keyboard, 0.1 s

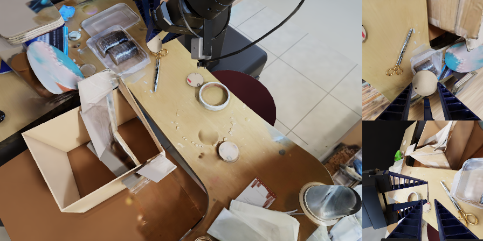R -73 397 471, 9 58 -81, -68 63 37, 23. L -58 417 434, -60 80 6, -73 -52 -45, 48. Camera 549, 0 89 46, 100 0 0

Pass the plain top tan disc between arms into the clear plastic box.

R> a1 r1 x1 L> d1 x5
